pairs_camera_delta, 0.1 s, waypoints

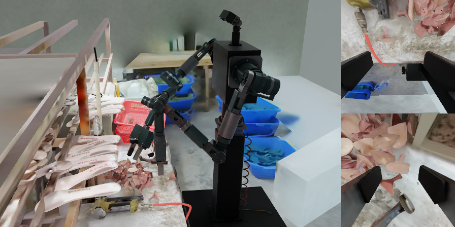R -195 216 1821, -44 90 -3, -53 -23 81, 59. L -45 235 1535, 1 94 34, -9 -34 94, 80. Camera 882, 0 -94 -34

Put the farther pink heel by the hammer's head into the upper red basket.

R: position x=-5 y=+14 z=+1 rotation rx=+0.0 ry=-0.4 rz=-0.4 grip=+1 | L: position x=+0 y=+0 z=+0
